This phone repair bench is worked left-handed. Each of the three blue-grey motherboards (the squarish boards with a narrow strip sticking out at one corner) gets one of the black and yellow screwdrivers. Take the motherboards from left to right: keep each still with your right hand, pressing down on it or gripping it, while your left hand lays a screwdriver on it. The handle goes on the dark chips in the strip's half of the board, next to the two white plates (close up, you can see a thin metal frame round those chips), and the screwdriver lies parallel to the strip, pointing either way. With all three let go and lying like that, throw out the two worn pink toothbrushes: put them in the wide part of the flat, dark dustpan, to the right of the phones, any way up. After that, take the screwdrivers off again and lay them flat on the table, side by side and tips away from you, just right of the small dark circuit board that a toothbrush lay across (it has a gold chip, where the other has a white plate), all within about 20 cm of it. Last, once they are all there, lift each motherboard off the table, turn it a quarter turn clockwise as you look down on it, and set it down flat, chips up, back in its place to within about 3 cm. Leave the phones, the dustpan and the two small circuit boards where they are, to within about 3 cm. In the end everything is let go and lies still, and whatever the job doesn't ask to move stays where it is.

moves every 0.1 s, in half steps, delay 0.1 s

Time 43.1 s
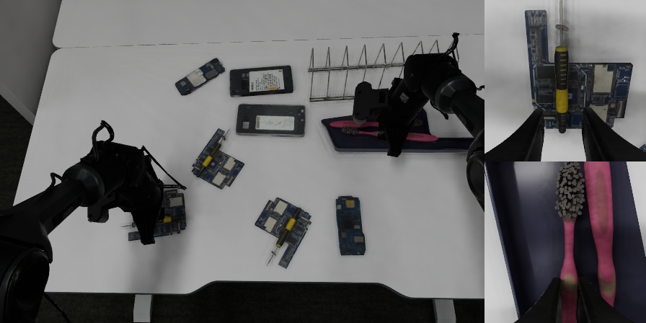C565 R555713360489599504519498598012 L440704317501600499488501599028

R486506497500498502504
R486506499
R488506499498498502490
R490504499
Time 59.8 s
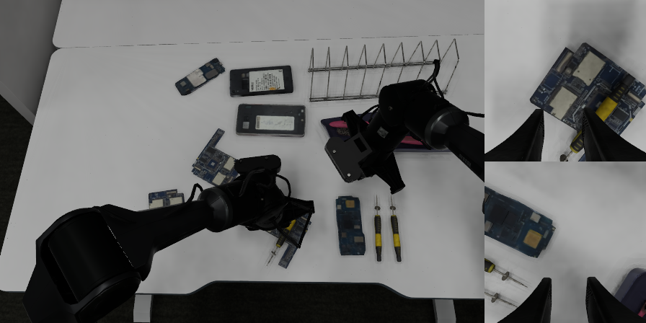C565 R531699331485599496447496585025 L487706315503599514600496508028

R366530410492430496500 L333496520482498503500
R377528415492436494500 L333496518482498501500
R406522434492450494500 L341496514482498501500
R429518448494462494500 L348498509484498503500
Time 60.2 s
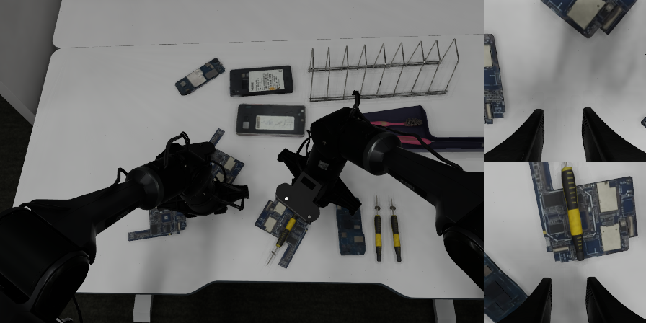C565 R508703317490599488419499559025 L456706321501600504599499512028

R462514468496476496500 L384498503486498503500
R485512483496488496500 L412496499488498501500
R498510492496494496500 L454496495492500498500
R500508494496496496500 L482496493
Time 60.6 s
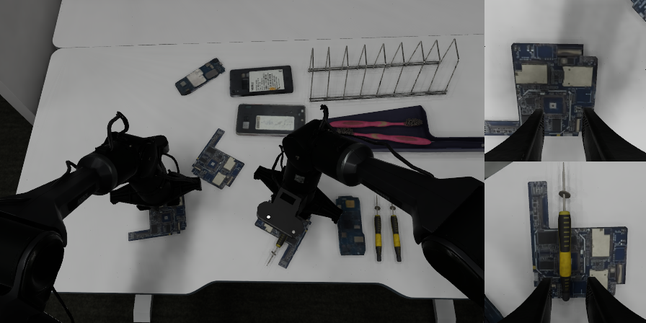C565 R505703315491599486416500554025 L442706322499600499599501514028

R500508494 L498496492
R500508494 L502496492
R500506494 L504496492
R498504496 L504496492
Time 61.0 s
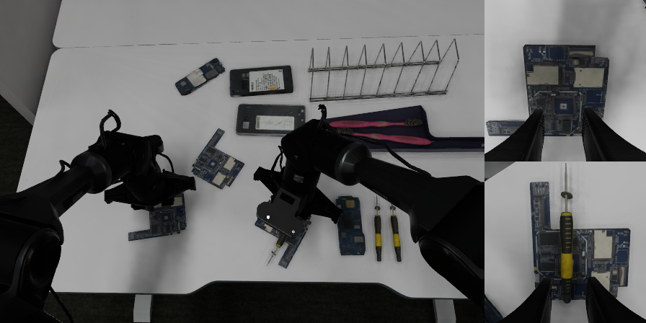C565 R505704314492599485415501553025 L441706322499600498599501513028

L502496494
L500496496
L500498496
hold
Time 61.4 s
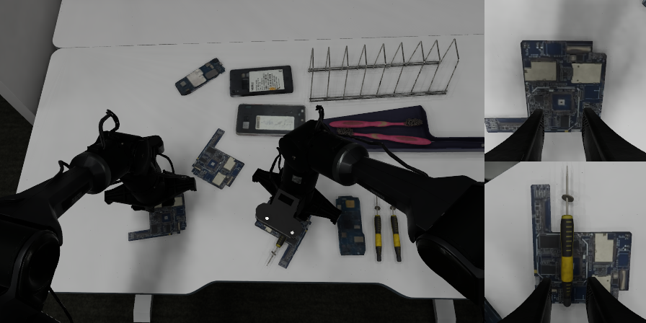C565 R505704314493598484415502553025 L442705321500600498599500513028

hold
hold
hold
R498520496 L500500500500500500540
R495540490 L500500500500500500540
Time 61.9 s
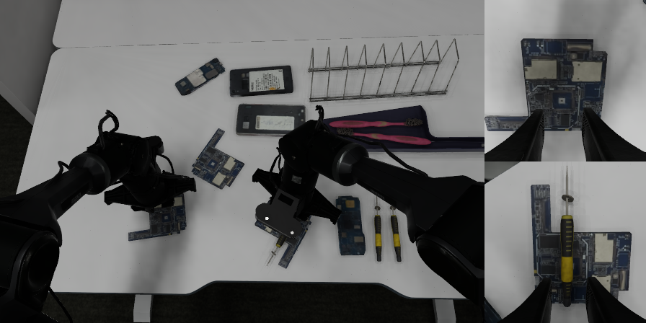C565 R505705314493598484415502552025 L442705321500600497599500513044

R495554488 L500500500500500500540
R495560488 L500500500500500500531
R495546490 L500500500500500500518
R498534492 L500500500500500500505
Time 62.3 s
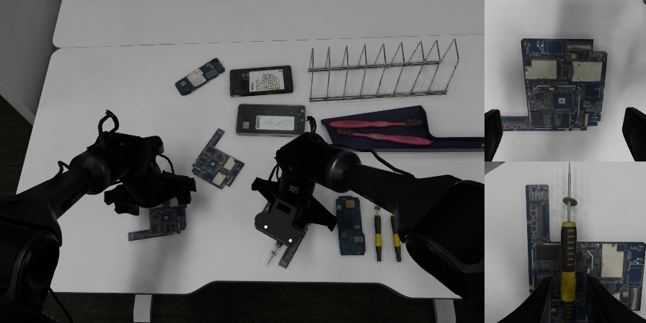C565 R504714312494599485414503552025 L442705321500600497599500513094

R498518494
R498510496
R498506496
R500506496
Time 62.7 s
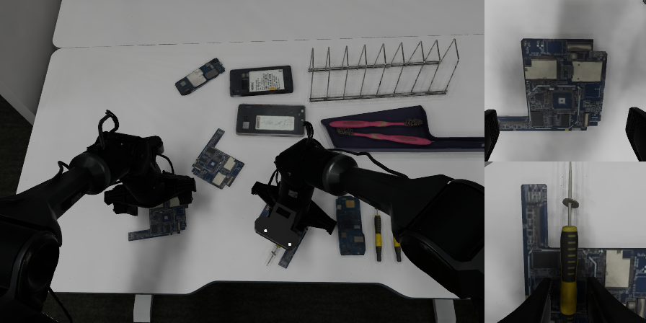C565 R504715312494599485414502551025 L442705321500600497599500513094

R500506496
R500504496
R500504498
hold
hold
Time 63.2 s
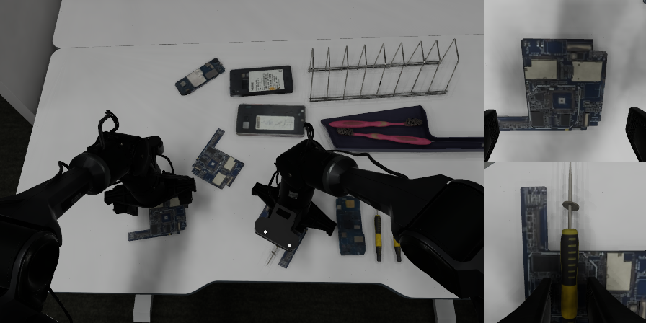C565 R504715312493599485415502552025 L442705321500600497599500513094

hold
hold
R500500500502500500481
R500500500502500500481
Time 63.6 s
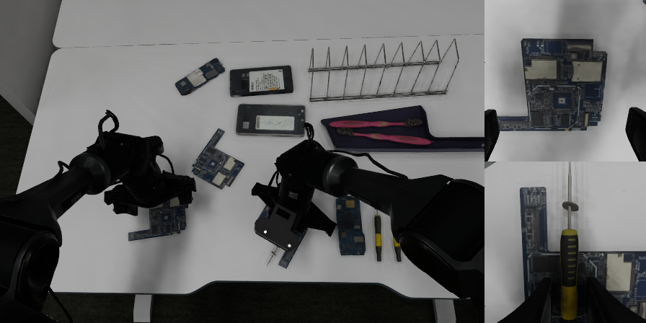C565 R504716311493599485415502552012 L442705321500600497599500513094

R500500500500500500492
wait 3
R500486500
R500474500
R514452499500516500500
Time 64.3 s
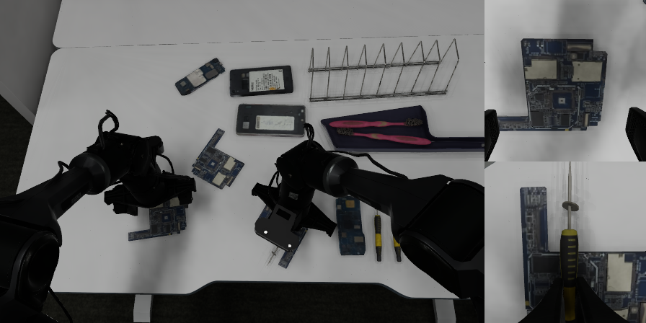C565 R504715311493599484415502552009 L442705321500600497599500513094

R526430498502534500500
R552438497502568500500
R574460498500592500500
R586480499500606500500
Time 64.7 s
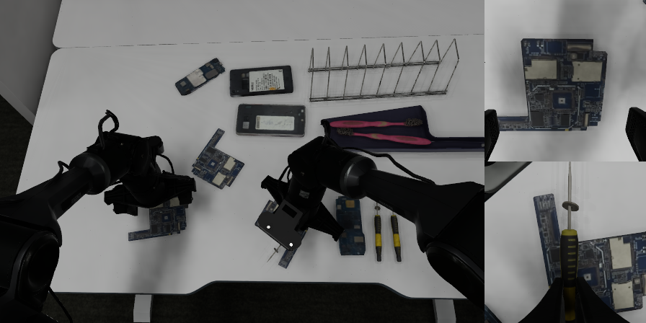C565 R511707309490599487432503574009 L442705321500600497599500513094

R584488503502612502500
R578490505504614502500
R578490505504614502500
R580492505504614502500
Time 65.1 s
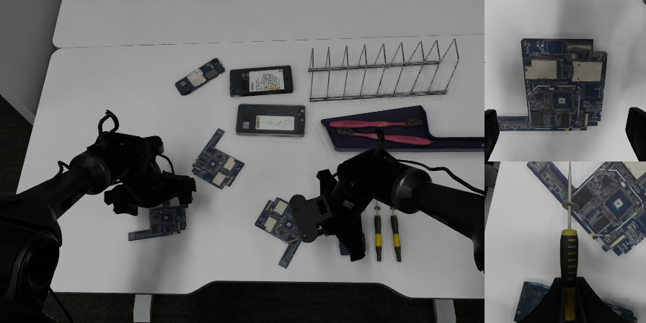C565 R527706307486599496497504600009 L442705321500600497599500513094

R585492507504612502500
R585494507504612502500
R586494505506612502500
R586494505506612500500
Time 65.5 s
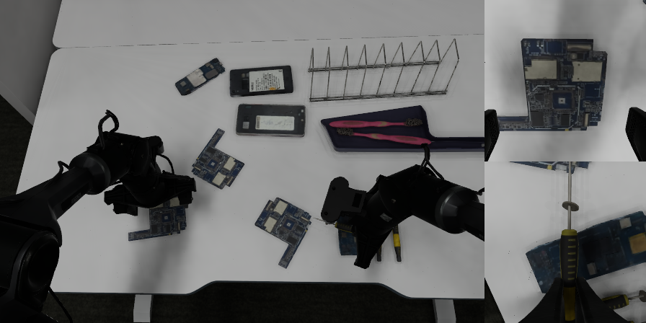C565 R539706306487599504550503587009 L442705321500600497599500513094

R586496505506612500500
R587498507506612500500
R588500505506612502500
R584506505506606502500
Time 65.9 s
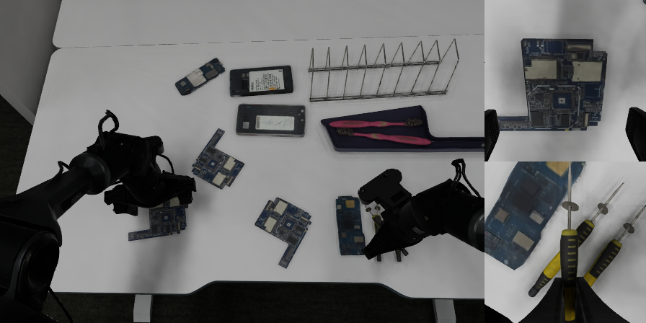C565 R554707305494599511591501541009 L442705321500600497599500513094

R578512503506600500500
R553530507506568500500
R531542508506538500500
R513542509504514500500
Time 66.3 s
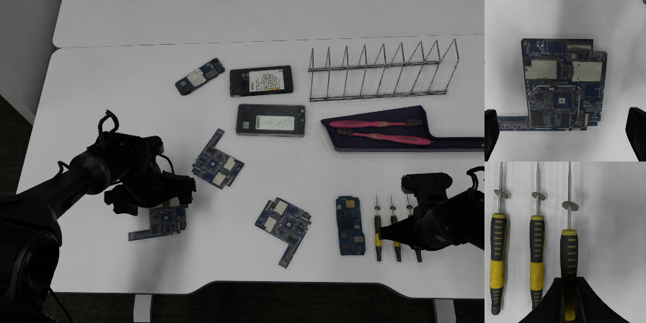C565 R563711304501599514600500498009 L442705321500600497599500513094

R506532508502506500500
R504518508
R504508506
R504502504
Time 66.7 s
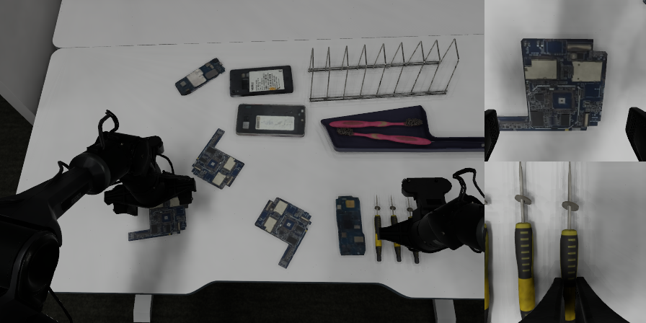C565 R563715305501599515600500497009 L442705321500600497599500513094

R506502504
R506502504
R504502502
R504500502
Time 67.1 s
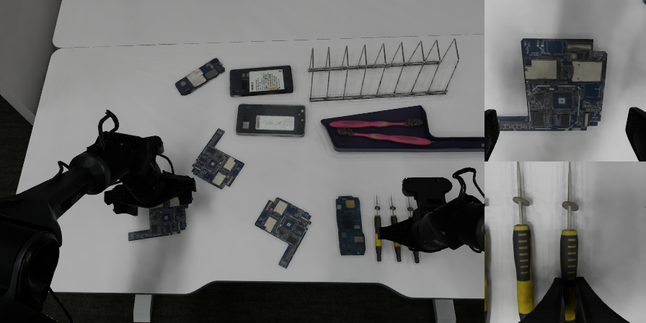C565 R564716305501599515600499496009 L442705321500600497599500513094

hold
hold
hold
hold
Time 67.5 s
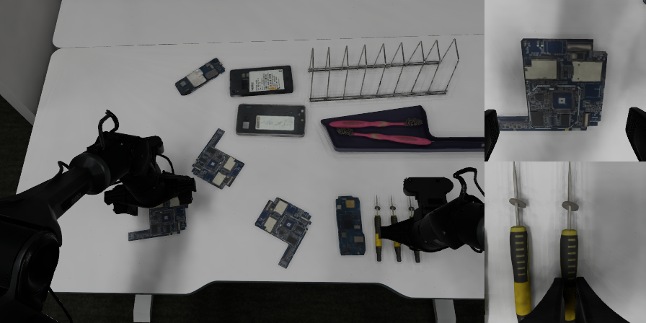C565 R564716305501599515600499496009 L442705321500600497599500513094

R500500500500500500520
R500498500500500500520
R500488500500500500511 L502522502
R500478500 L504544504
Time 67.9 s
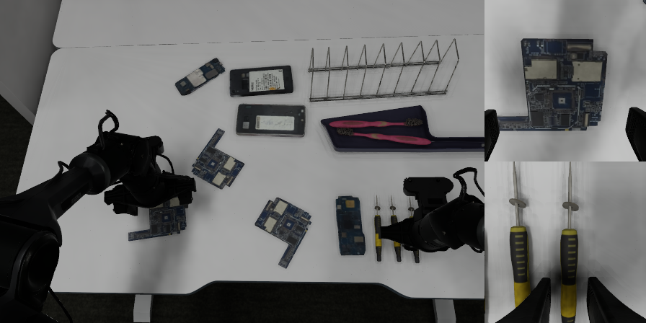C565 R564715305501599515600499496027 L442706321500600497599500513094

R476456503498488500500 L504558506
R452436509498476500500 L504564508
R401444518494452500500 L504550506
R363460522490434501500 L502538506
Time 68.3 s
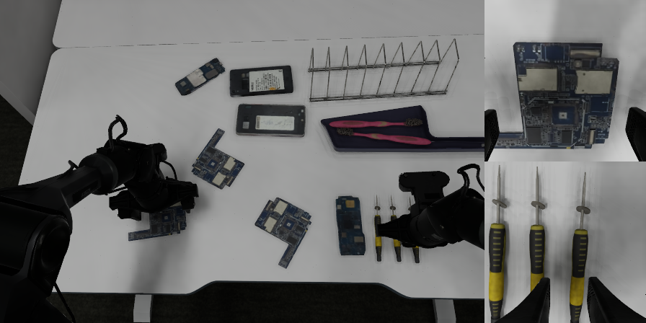C565 R558709307501599513600499507027 L441714321500600496599501513094

R343476522488422499500 L504522504
R337486520486418497500 L504514504
R337492518486418495500 L502510504
R337494516486416493500 L502510502
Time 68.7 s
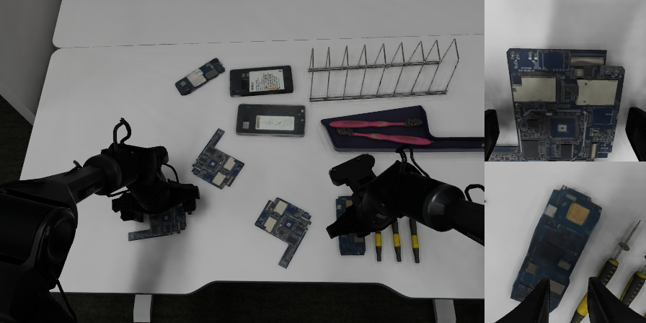C565 R532706312497600507587499550027 L442716321500600497599500514094

R351494513488422493500 L502510502
R364492510489428491500 L502508502
R396492504492446492500 L502506502
R420492501492458494500 L502506502
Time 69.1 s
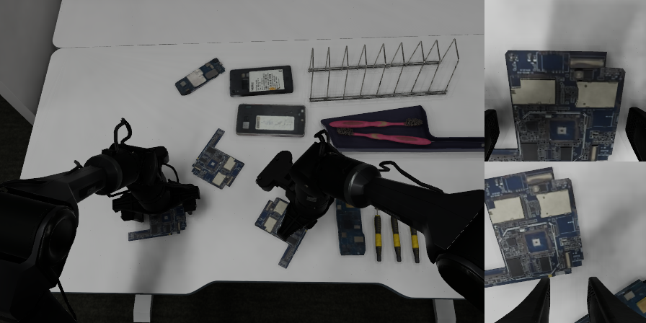C565 R509706316500600501560499580027 L442716321500600497599500513094

R456494495494476496500 L502506500
R478494493496486498500 L502504500
R487494491498494500500 L502504500
R490492493 L502504500
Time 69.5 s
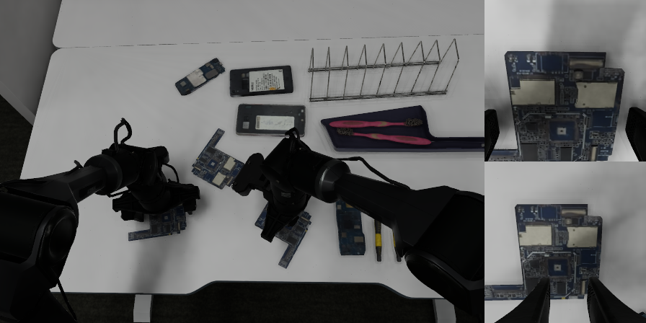C565 R504707316502600499552500585027 L442716321500600497599500513094

R490492493 L502504500
R490492493 L502504500
R492494494 L502504500
R494496496 L502504500
R496496498 L502504500
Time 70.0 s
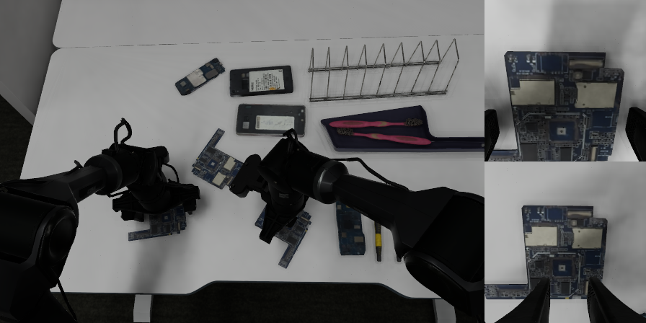C565 R503706316502600499551500586027 L442716321500600497599500513094

L502504500
L502504500
L502504500
L502504500
R500500500500500500540 L502504500500500500469
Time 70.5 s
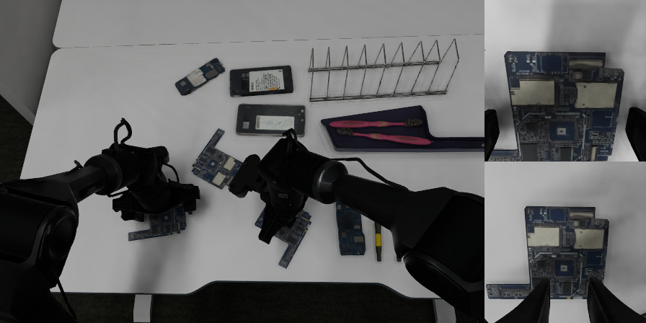C565 R503706316502600499551500586035 L442716321500600497599500513087

R500500500500500500540 L502504500500500500469
R500500500500500500540 L498504498500500502484
R500500500500500500532 L496504496498500502490
R500500500500500500519 L496504496498500502490
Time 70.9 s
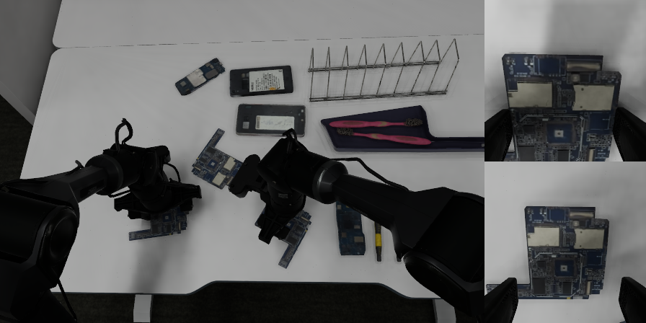C565 R503706316502600499551500586087 L442716322501600498599499513074

R500500500500500500506 L498504496498500502490
L498502496
L498502496
L498502496
R498522500 L498490496
R498544502 L498476496
R498560502 L496444494500514502490
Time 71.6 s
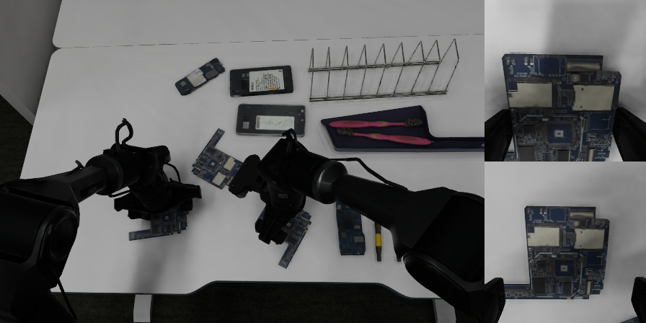C565 R503707316502600498551500586093 L442716322501600498599500513074

R500566500 L496412494500530500490
R502554498 L496418496502564500490
R504540500 L496442496504590498490
R504524500 L494466492504604498490
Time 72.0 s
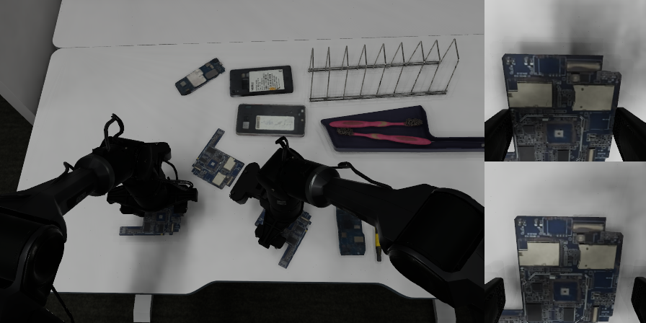C565 R503716316502600498551501586093 L442707319500600496599500486074

R504516500 L492476492504608498490
R504510498 L489482489502608500490
R506510498 L485482489502610500490
R506510498 L483484491502610498490
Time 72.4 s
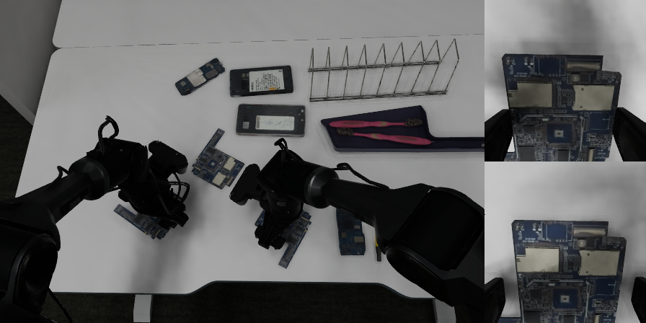C565 R502716316502600498551501586093 L441706318499600497573498432074

R506510498 L481484491502610498490
R504508498 L484504493502598498490
R502506500 L486520495504586500490
R502504500 L490534501504554500490
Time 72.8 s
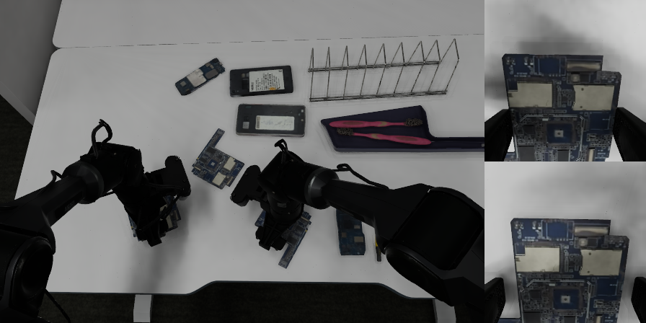C565 R503717316502600498551501586093 L438708315499600495525496403074

R502504500 L494540506504528500490
L496532508504510500490
L498522508504504498490
L498508508
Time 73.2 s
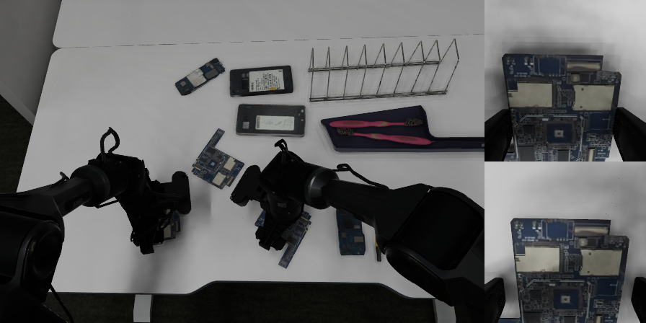C565 R503717316502600498551501586093 L437715315499600496514496401074

L498500506
L498494504
L500494504
L500494502
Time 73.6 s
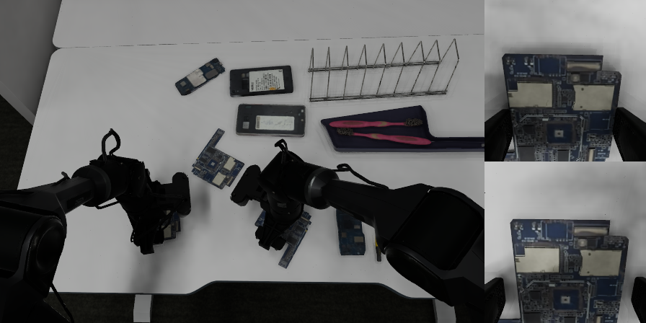C565 R503717316502600498551501586093 L437716315499600497513497401074

L500494502
L500494502
L500494502
L500496502
L500496502
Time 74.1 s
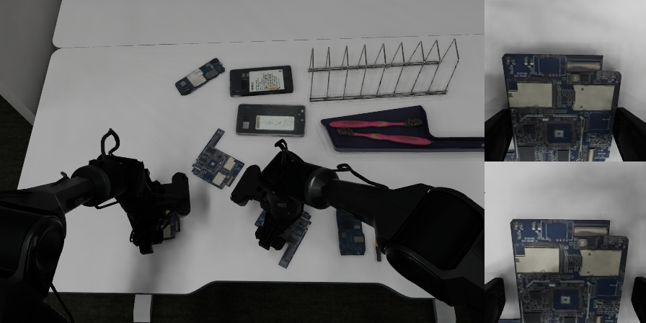C565 R503717316502600498551501586093 L437716315499600497513497401074

L500496504
L500496502
hold
hold
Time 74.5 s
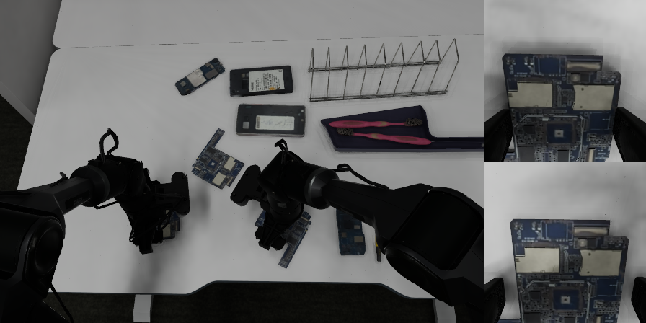C565 R503717316502600498551501586093 L437715316499600497513498401074

hold
hold
R502502500500500500470 L500500502500500500521
R502502500500500500470 L500500502500500500521
R502502498498500498483 L500500502500500500513
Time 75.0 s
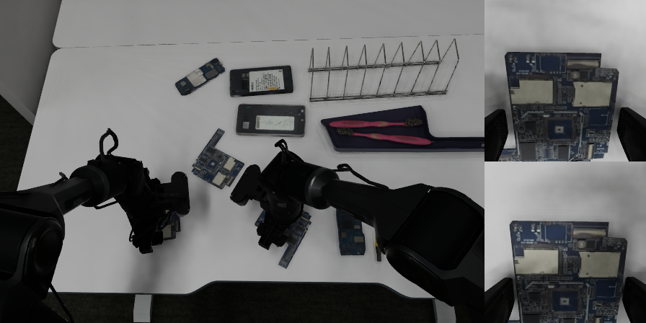C565 R502717316501600499551500586074 L437715316499600498513498401093

R504502496498500498490
R504502496498500498490
R504502498498500498490
R504502498
R502488498 L502488502
R500476498 L502476502
R502444496500516500490 L511456509500480500500
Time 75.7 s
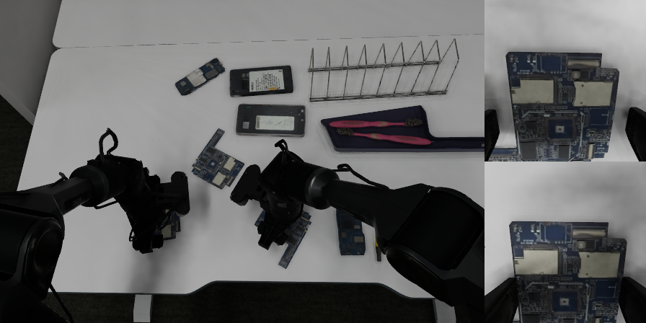C565 R503717316502600499551500586074 L437714316499600498513498401094

R502412496500532500490 L519444515500458500500
R500416496502564502490 L530454528498426500500
R494430496506588506490 L540468536498406500500
R492454494508602506490 L546482539498394500500
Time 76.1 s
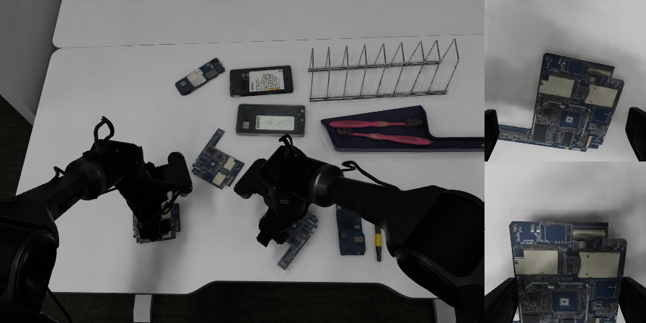C565 R505709313504600496578499563074 L442706323500600500551500414094

R491466491506608506490 L548494537496388498500
R491472487506608506490 L548500537496388498500
R489472487506608506490 L546500539496388498500
R485474487506608506490 L548502539498388500500
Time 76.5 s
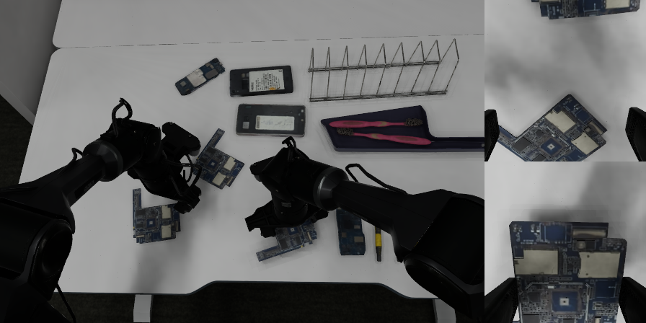C565 R506709310505600496599496515074 L449705330501600501588500453094

R483474489506608506490 L548502539498386500500
R483492491506598506490 L546502539498388500500
R484510493508586506490 L545502541496388502500
R482522499508556508490 L545502541496388502500
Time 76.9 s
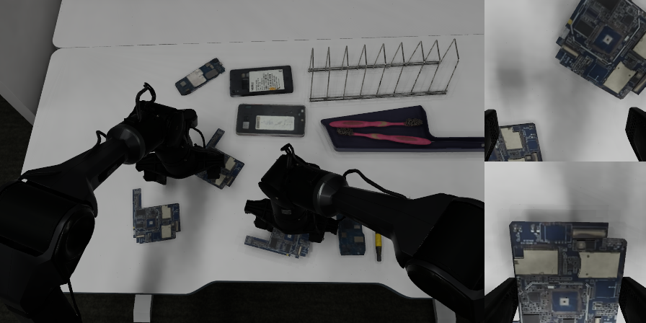C565 R506710307504600496591495460074 L457705337501600501599498516094

R484532501506528508490 L545500541498388504500
R486526505504510506490 L540502538498396504500
R486518505504502506490 L536502534498404504500
R486502507504502506490 L528502524496426504500
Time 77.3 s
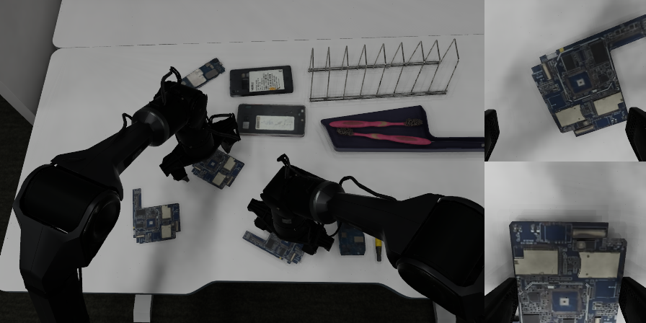C565 R504716307502600498586497449074 L465705346500600501568499573094

R490494505 L519504517496442504500
R492494502 L508504506496468504500
R492494502 L502504500498484504500
R494492502 L500504496498496504500
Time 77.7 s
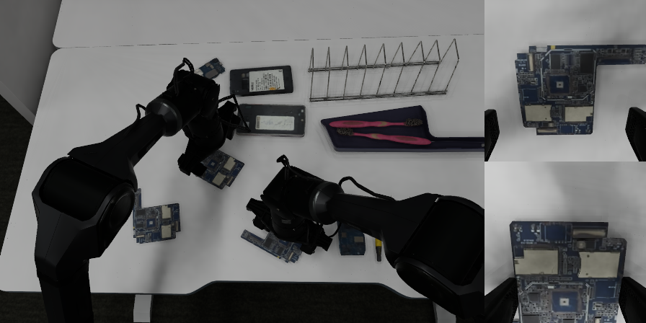C565 R504717308501600498586498449074 L467705348499600501553500585094

R494492502 L500504496
R494494502 L500504496
R494494502 L500504496
R494494502 L500504498
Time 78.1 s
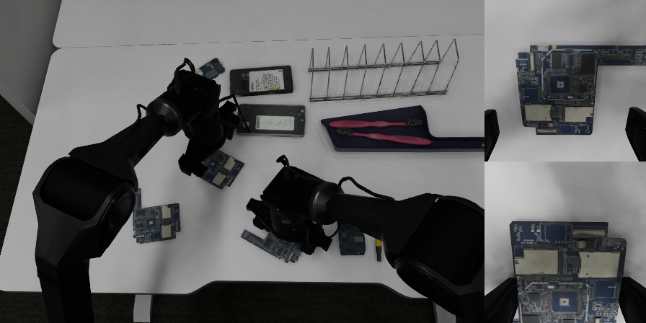C565 R504717307501600498586498449074 L467705347498600500553501585094

R496494502
R496494502
R496494502
R496496502
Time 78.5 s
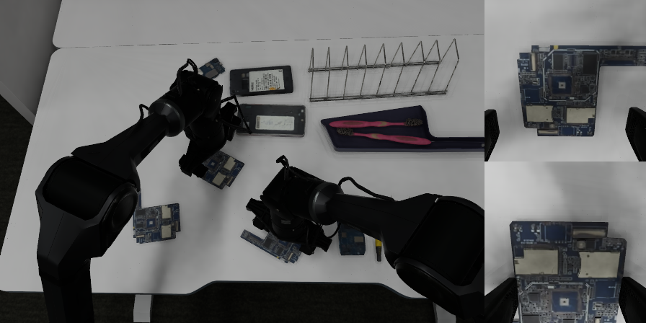C565 R504716307501600498586499449074 L467705347497600500553501585094

R496496502
R496496502
R498496502
R498496502
R498496502
R498496502
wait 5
R500500500500500500521
R500498500500500500521
R500488500500500500513 L496522498
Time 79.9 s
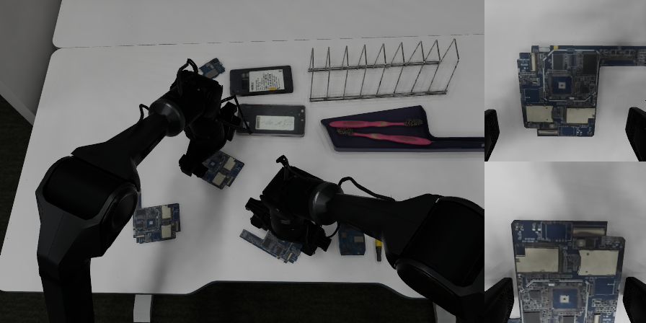C565 R503716308500600499586499449093 L467705347497600500553502585094

R500478500 L492542498
R520450501 L492556498
R544428501500500496500 L492562500
R592424504500500494500 L492548500
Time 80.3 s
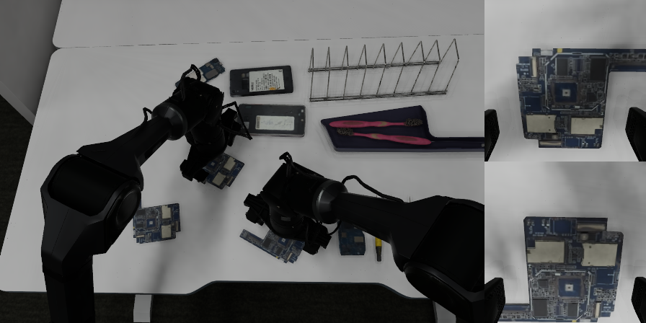C565 R503708308498600501586502449093 L467712346497600499553503585094

R635436508502500492500 L494536502
R653452511501498490500 L494520502
R647462511501496490500 L494512502
R617472507501496490500 L494508500
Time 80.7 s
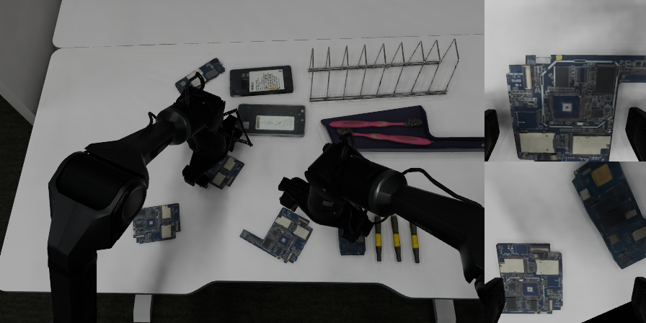C565 R524697311499600503585503447093 L467716346497600499553502585094

R590482503500496492500 L494506500
R556494497498496492500 L494506500
R534502494496496494500 L494504500
R520508493496498494500 L494504498
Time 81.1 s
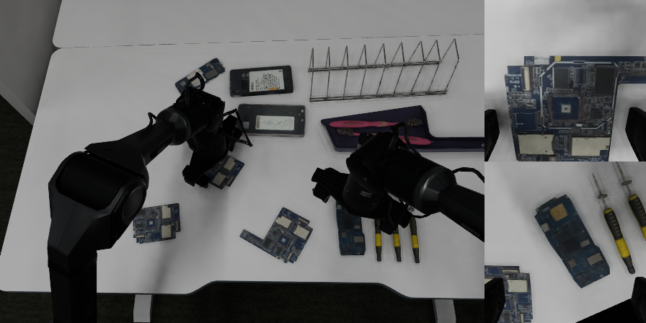C565 R533693312500600505586502449093 L467716347497600500553502585094

R518508493496498494500 L494504498
R516508493496500494500 L496504498
R516508493496500494500 L496502498
R514508493 L496502496
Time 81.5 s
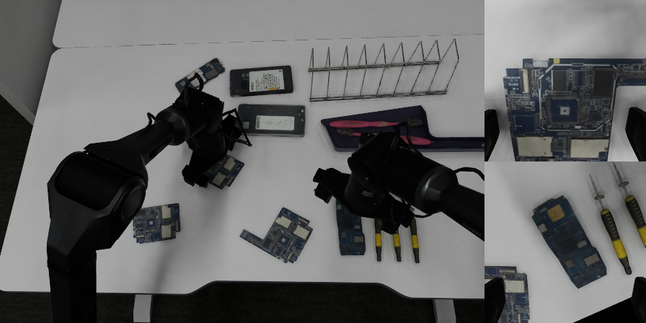C565 R534693312501600504586501449093 L466716347498600500553501585094

R510506495 L498502496
R506504498 L498502498
hold
hold
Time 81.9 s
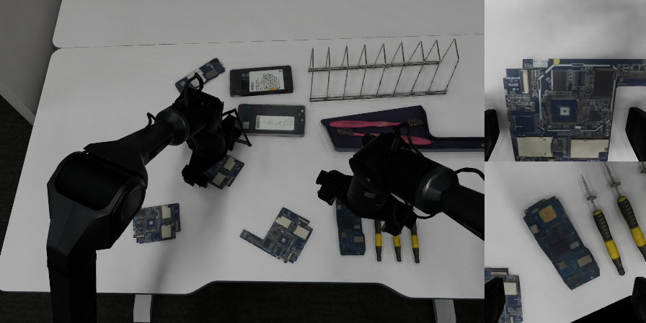C565 R535694312502600503586500449093 L466716347498600500553501585094

hold
hold
L498502500500500502469
L500502498500502502469
L500502498498502500483
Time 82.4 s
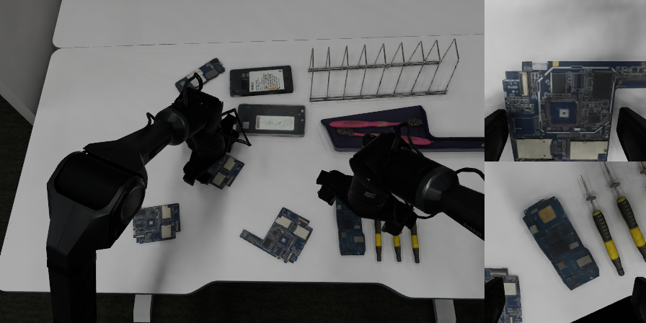C565 R535694311502600503586499449093 L466716347498600501553501585074

L502502496498500500491
L502500496498500500491
L502500496498500500491
L502488496
L502474498
L500442500498516500490
